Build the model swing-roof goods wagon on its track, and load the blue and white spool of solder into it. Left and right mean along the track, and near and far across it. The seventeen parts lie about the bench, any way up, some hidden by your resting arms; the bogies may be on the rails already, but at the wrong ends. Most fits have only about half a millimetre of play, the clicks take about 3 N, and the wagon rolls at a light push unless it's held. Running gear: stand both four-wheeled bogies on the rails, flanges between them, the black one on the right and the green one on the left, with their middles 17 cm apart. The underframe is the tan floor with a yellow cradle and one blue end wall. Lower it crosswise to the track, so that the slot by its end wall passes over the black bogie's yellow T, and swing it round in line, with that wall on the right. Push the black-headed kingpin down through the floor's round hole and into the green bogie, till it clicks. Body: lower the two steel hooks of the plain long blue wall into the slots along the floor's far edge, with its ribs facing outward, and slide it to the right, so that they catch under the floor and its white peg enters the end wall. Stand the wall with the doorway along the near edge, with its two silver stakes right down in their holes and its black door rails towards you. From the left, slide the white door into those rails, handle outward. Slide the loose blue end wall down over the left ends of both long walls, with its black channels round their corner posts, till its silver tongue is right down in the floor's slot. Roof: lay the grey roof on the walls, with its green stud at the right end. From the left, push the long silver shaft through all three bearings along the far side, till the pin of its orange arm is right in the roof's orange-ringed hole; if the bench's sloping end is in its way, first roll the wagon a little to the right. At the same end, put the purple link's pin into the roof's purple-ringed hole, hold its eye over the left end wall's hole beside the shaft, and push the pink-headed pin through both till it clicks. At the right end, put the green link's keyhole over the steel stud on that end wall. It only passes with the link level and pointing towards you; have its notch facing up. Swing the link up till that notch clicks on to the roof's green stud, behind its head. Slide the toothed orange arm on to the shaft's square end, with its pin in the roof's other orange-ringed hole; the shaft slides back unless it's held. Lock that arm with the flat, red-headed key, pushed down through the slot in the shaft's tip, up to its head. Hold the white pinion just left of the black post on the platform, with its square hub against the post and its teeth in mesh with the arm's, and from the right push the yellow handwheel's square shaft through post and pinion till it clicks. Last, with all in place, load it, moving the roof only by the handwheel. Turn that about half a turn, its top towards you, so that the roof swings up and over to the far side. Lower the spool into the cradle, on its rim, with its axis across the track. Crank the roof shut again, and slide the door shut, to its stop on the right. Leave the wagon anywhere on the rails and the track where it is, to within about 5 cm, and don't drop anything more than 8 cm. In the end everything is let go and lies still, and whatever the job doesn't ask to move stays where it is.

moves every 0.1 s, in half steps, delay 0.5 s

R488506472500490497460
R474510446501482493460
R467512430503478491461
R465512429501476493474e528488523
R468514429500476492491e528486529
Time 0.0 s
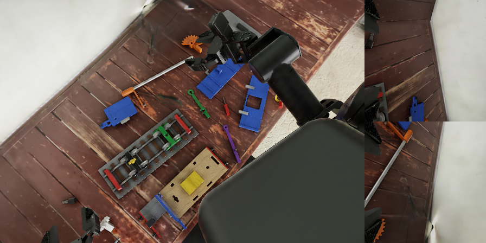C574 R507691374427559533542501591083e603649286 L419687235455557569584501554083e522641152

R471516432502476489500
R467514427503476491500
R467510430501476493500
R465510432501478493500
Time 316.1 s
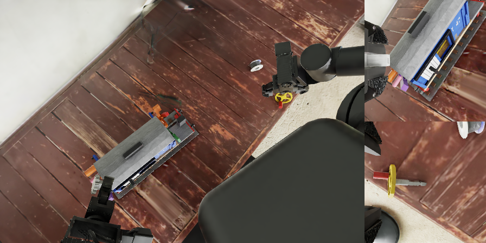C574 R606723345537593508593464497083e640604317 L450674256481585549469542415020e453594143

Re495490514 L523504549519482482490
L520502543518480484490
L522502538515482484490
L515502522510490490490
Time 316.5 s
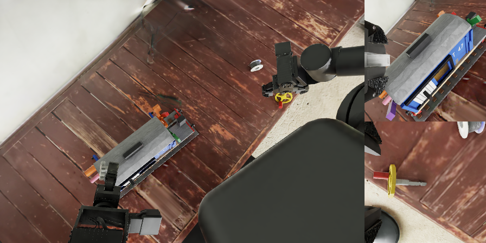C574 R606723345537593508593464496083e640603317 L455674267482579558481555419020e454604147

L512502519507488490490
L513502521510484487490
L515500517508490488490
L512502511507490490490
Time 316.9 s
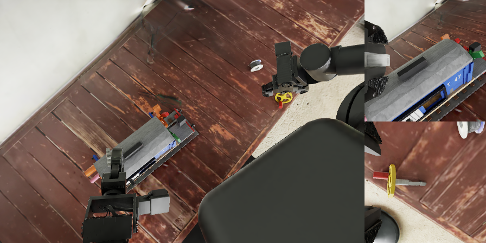C574 R606723345537593508593464497083e639602319 L459674276483573566499567425020e456614151

L507500513507488490490
Re495494511 L513500512505488489490
Re495492511 L509500508504492493490
L510498507505492491490
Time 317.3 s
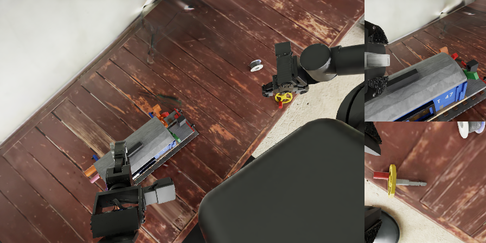C574 R606723345537593508593464496083e639602319 L461674280483571568510570429020e459620154

L510498507505490489490
L513496510507488487490
L509496508504492493490e519520504
L506498503
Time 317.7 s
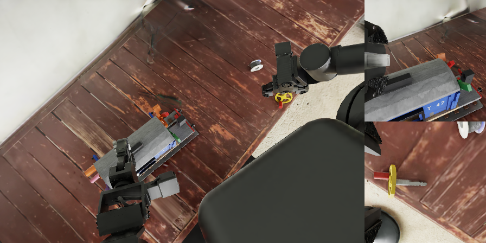C574 R606723345537593508593464497083e639602320 L463674282482570570520572433020e462624155

hold
hold
hold
R506518503501504496500
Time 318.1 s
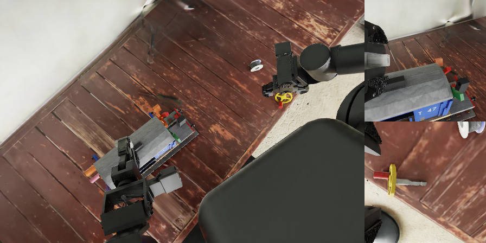C574 R606723344537593508593464497083e639601320 L465674284482569571530572437020e464627156

R511532505501506493500
R514534502500506494500
R513526504501506496500
R509518503
R507516501
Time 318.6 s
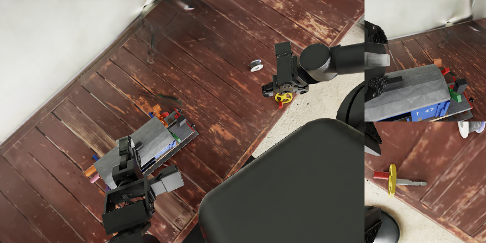C574 R606724345538592508593463496083e638603320 L465674284482568571530572438020e465628157

R509514503
R508514500
R508514500
R508516500
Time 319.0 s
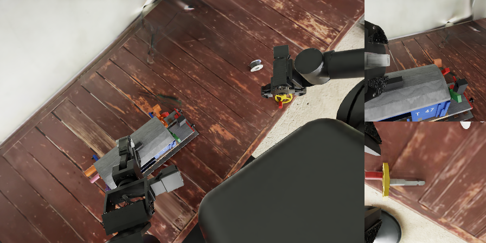C574 R608729345540591507591460492083e637608318 L465674284482568571530572438020e465628157

R508514500
R506508500499502499460
R503504500499502499460
R503502500500500500460
